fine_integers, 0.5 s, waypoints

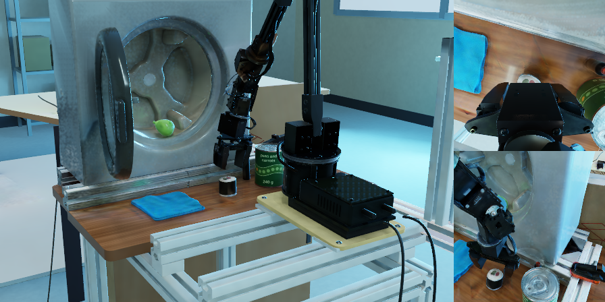R 226 20 67, 9 18 -98, 28 -95 -15, 50. Camera -687 568 392, 83 -49 -27, -51 -86 0
22635,2047,6680,-29401,-4125,-1699,5020

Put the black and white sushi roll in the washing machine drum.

21735,2100,6628,-29339,-4330,-1567,5020
